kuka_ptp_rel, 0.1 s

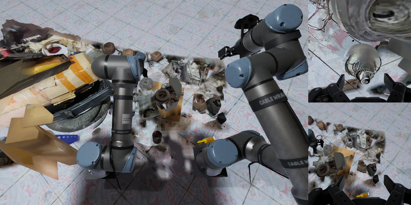R joints -71 -54 -111 -78 82 15, 376 -350 673, 46 2 -89, 3 -100 0, 88. L joints -95 -148 -80 -52 110 64, 674 204 91, -13 35 -93, -94 -34 0, 88. Camera -175 -6 1206, 51 1 -86, -1 -100 -2

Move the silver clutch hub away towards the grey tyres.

L: PTP_REL {A1 0.05, A2 -0.17, A3 -0.06, A4 0.24, A5 0.01, A6 0.06}
L: GRIP(87.6)
